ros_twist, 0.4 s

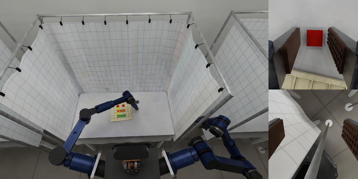R 234 -501 303, 28 1 -96, -64 -74 -20, 63. L 518 -59 46, 9 -30 -95, -95 -31 1, 32. Camera -118 -6 1337, 55 -2 -83, -4 -100 0

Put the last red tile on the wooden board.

right_twist: {linear: {x: 0.000, y: 0.000, z: 0.000}, angular: {x: 0.00, y: 0.00, z: 0.00}}
right_gripper: {position: 0.063}
left_twist: {linear: {x: 0.000, y: -0.005, z: -0.038}, angular: {x: -0.02, y: -0.02, z: -0.07}}
left_gripper: {position: 0.033}
